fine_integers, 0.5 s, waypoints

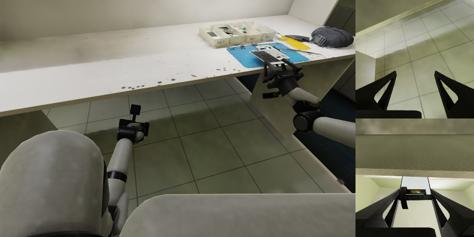R 627 -306 32, 91 19 37, -21 98 1, 70. L 598 275 -290, 75 13 -64, -1 -98 -20, 89. Base. Camera 63 62 318, 69 0 -72, 0 -100 0
62695,-30559,3239,-1161,11937,1930,7000,59799,27505,-28992,-26934,1328,-12264,8915,0,0,0

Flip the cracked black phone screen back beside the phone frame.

63646,-31047,9015,742,14140,4368,5913,59798,27477,-29057,-26914,1327,-12287,8915,-2,1,-2
